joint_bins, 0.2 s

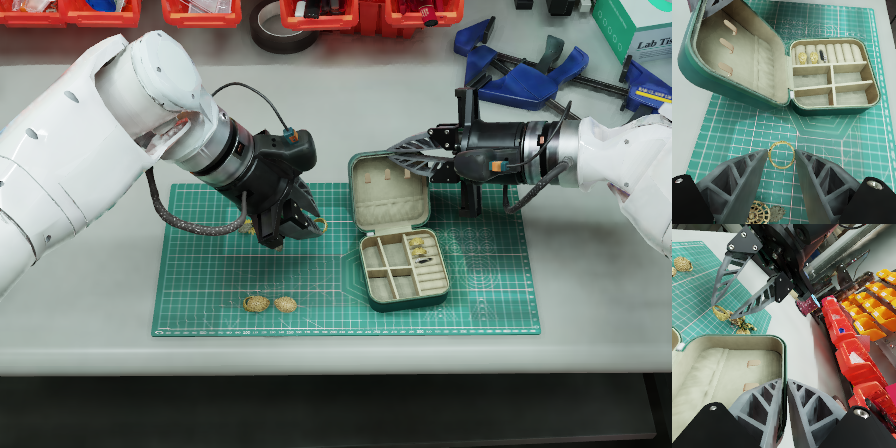R joints -170 57 131 -45 64 -59 33, 629 -103 98, 31 89 -33, 65 5 76, 4. L joints -8 -66 14 -54 -52 23 -65, 562 3 52, 3 -55 -83, -100 -5 0, 21. Camera 2 0 850, 57 -3 -82, -4 -100 0

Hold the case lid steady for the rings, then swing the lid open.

128 128 128 128 128 128 128 0 129 138 122 100 120 143 149 52
